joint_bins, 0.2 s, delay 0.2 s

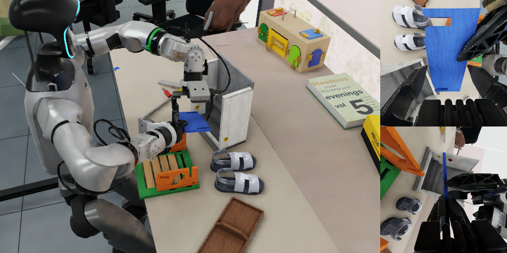R joints -74 -85 97 -39 -20 18 -11, 295 -61 141, 66 68 -33, 9 37 93, 6. L joints -107 21 -86 39 -48 44 -71, 319 -36 139, -9 -37 -92, -100 2 9, 78. Camera 159 -756 767, 16 73 -67, 98 -21 0

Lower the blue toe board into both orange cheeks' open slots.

128 128 128 128 128 128 128 0 122 133 127 128 129 127 120 255
